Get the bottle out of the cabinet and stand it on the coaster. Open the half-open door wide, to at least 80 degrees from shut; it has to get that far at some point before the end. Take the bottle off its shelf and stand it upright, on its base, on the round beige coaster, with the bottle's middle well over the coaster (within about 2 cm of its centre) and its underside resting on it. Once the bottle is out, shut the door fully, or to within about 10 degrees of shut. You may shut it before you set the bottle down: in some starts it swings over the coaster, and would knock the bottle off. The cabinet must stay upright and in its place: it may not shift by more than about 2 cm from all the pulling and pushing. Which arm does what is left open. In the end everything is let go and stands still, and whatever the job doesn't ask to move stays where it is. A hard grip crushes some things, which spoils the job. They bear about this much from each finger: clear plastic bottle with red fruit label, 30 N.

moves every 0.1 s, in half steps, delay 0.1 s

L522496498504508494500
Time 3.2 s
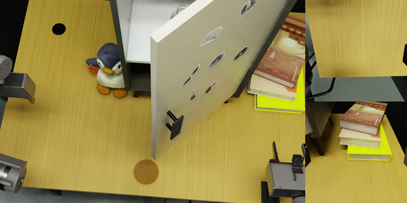C570 R609788321506538592600499494080e610761170 L403788355504600500600496493080e392765298

R500496502 L538496493505514490500
L561490490507524481500
L581488486510532475500
L597486485512536471500
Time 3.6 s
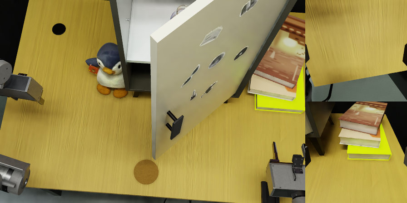C570 R609788321506538592600499494080e610761170 L417785354518598505595484473080e395766296

L605486483514540469500e511512483
L607484484516540469500e505514482
L605484483516540471500
L609484482518538471500
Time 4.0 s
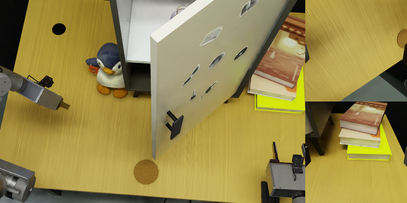C570 R609788321506538592600499494080e610761170 L441780351542590507575469442080e399769292

L613484482520538469500
L613484480524536470500
L611486480526536472500
L611486480528534472500e502516472
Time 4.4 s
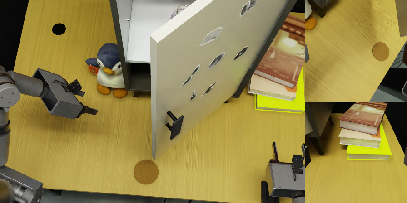C570 R609788321506538592600499494080e610761170 L467775348564576508546470417080e404772287

L611486482530532472500e496516472
L605490479532532476500
L607488480532530474500
L609488476530528474500
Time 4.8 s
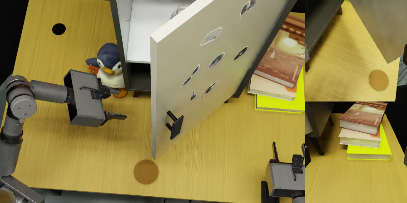C570 R609788321506538592600499494080e610761170 L491769345581558508518488402080e406775282

L609490476528526476500e501504492
L592496469515518485500e494502500
L568510465504508498500
L555506462
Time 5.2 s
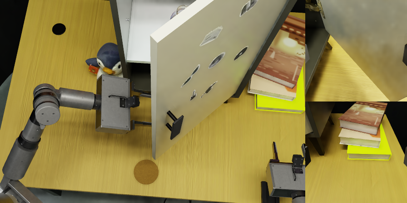C570 R609788321506538592600499494080e610761170 L512767339588547503503501400080e409776280

L545504457e499506488
L545502453e487506493
L547504451500502498500
L562500446500504494500
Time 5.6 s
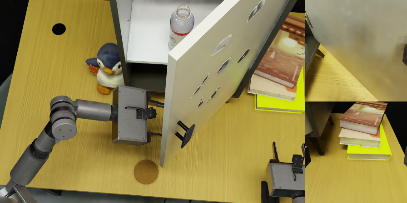C570 R609788321506538592600499494080e610761170 L522766330589546503502501400080e412776278

L574496437498504494500e517502489
L582494442498504494500e516496503
L585498450500506496500
L580500464
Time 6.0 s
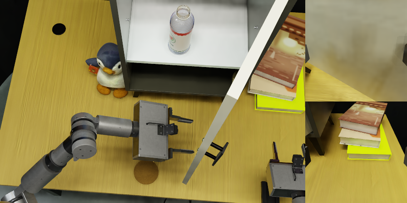C570 R609788321506538592600499494080e610761170 L540764318591541500499501400080e418776276

L578496472498502496500e537488511
L571496481498504494500e524486522
L559502488
L550500493
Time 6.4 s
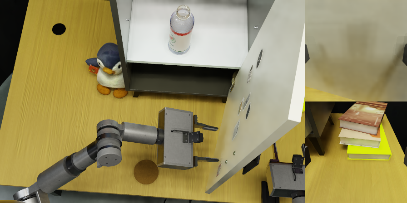C570 R609788321506538592600499494080e610761170 L555763314592539497497500400080e426774278

L543498489500502498500
L532500492e505490518
L522504496e498492522
L510506499
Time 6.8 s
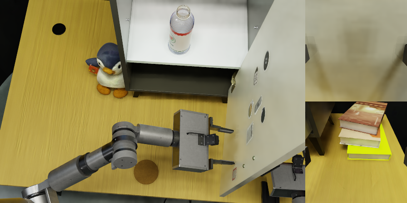C570 R609788321506538592600499494080e610761170 L563761312593537497496501400080e430772279

L500506500
L498506500
L498508502
L498508502
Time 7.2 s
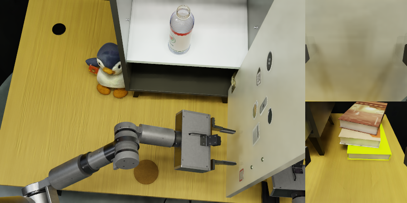C570 R609788321506538592600499494080e610761170 L563762312593537496496501400080e430771280

L498506502
L498504500
L498504500
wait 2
L489494515500492498500
L478488532502484496500
L463482549502474496500
L450478564502466496500e482518467
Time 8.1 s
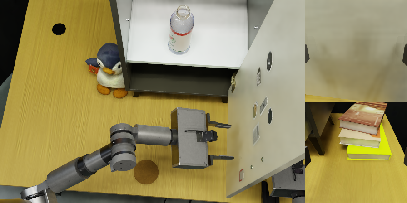C570 R609788321506538592600499494080e610761170 L559759319593535509508502400080e429773276

L441470576504460494500e485520461
L432468585504454494500
L430466587503450492500
L434466587503450492500e515508453
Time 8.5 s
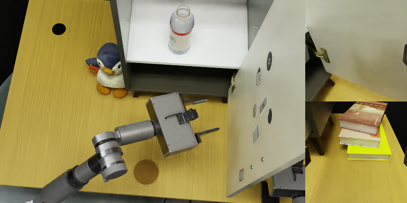C570 R609788321506538592600499494080e610761170 L544753339586531542542504410080e429777266

L434466585501452492500e514502471
L432464587506452494500
L434466587503452492500
L438468583501454490500e508492524
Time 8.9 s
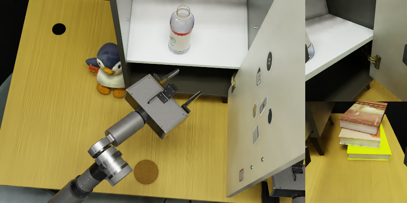C570 R609788321506538592600499494080e610761170 L529745358566524572574501432080e434776260

L449472570504464496500e495494542
L458476557504472500500
L473484538502482498500
L486488523502490498500e485496537
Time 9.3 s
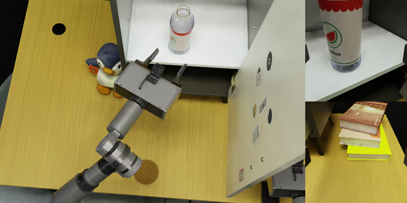C570 R609788321506538592600499494080e610761170 L519740371549521585587500450080e435775265

L493494511e480498533
L498496502
hold
hold
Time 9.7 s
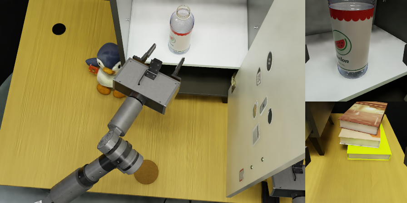C570 R609788321506538592600499494080e610761170 L518739372547520586588499452080e434774270

hold
L508504522
L515508541
L520508553e481480572
L524508556e476474584
L524504560504500504500
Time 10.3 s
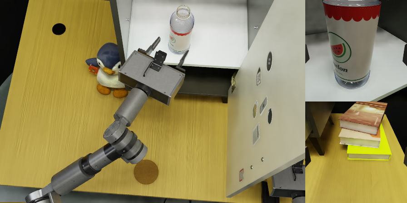C570 R609788321506538592600499494080e610761170 L523741382547521586588499453080e433771278

L526506556
L521506547e492470559
L518502535e484472561
L508498522502500504495
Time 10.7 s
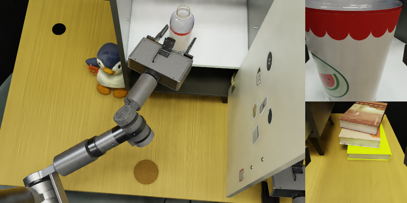C570 R610788321506538592600499494080e610761170 L528743392546520586588499453080e432766288

L500498506502500502495
L500498500502500500493
L500500500500500500493
L500500500500500500493
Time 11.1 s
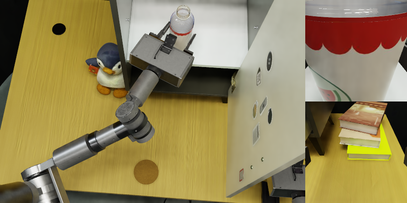C570 R610788321506538592600499494080e610761170 L528743393546520586588500453070e431765291

L500500500500500500493
L500500500500500500493
L500500500500500500493
L500500500500500500493
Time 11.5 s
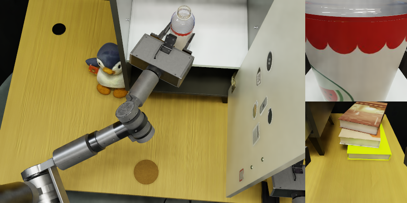C570 R610788321506538592600499494080e610761170 L528743393546520586588500453064e431765291

L500500500500500500495
L500500500500500500495
L500500500500500500507
hold
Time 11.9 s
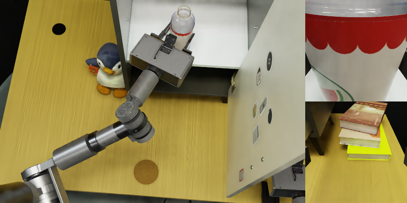C570 R610788321506538592600499494080e610761170 L528743393546520586588500453064e431765291

hold
hold
L495482488
L488464477500502500500
L472474444500510498500e450516503
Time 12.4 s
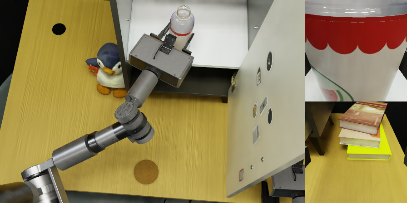C570 R610788321506538592600499494080e610761170 L527739390547520586588500452064e428766291

L456492417500516498500e423532487
L445506402500520502500
L442512392500520502500
R496502500500496500500 L444530392500522500500e415548430
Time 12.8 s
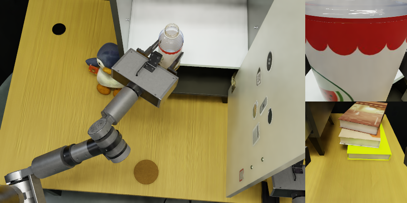C570 R610788321506538592600499494080e611761170 L517737370558519579580500440064e413772286

R490504501500492500500e516496501 L450548393498526500500e412548412
R484506499498488500500e534494502 L457574401496526500500
R480506499498486500500 L464588408498526502500
R476506500498480498500 L464598410498524504500e392514415
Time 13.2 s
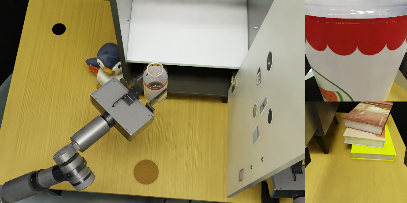C570 R607788321499539592600499502080e619759171 L508750349573519566567500426064e392779271

R472510500498476498500 L466598412498526504500e398504415
R470510500498474498500 L466600412496526502500
R470510500498474498500 L464598412496524504500
R472510500498474496500 L464600412498526504500
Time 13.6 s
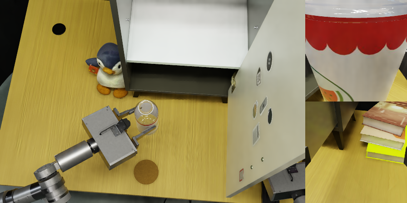C570 R600790321482540590598500520080e638754176 L502768330585520550551500414064e370778258

R472510500498474496500 L466598414498526504500
R472510502500474498500 L466604418498524506500
R472510500498474498500e580466557 L469604424498522504500
R476510500498476496500e570468557 L474614440498518502500
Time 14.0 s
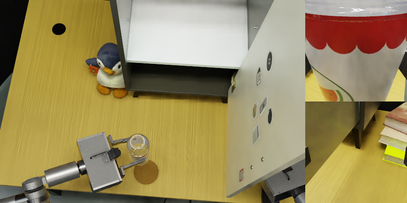C570 R593792321465541584592500538080e656748186 L497788312592521532533500406064e355772253

R476508504500480498500 L481622455500514502500
R480506503500482496500 L488612479500506504500
R486504503500484498500 L496598496
R492502503500490498500 L500570500
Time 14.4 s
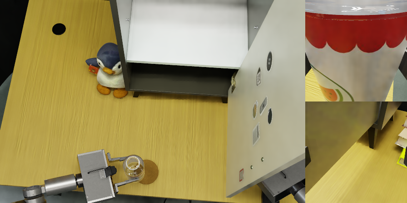C570 R587793321454542578586501550080e667742196 L494811306594522527527501404064e353772249

R498502502500494498500 L502550502
L502522502
L500504502
hold
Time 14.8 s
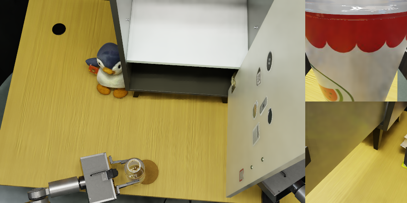C570 R587794321452542577585500553080e669741200 L494818306594523527527501404064e356774248

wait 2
R480500497
R460498495500502498500
R444494496e419572460
R436492496500506504500
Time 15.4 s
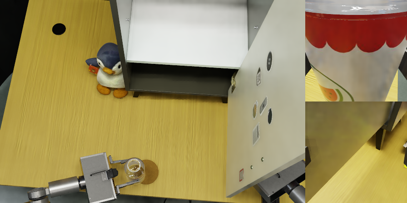C570 R581794321454544577585498552080e659749196 L494818306594523527527501404064e356774248

R420488502500508504500
R404486503500510504500
R397482517500510506500
R394480525501510508500
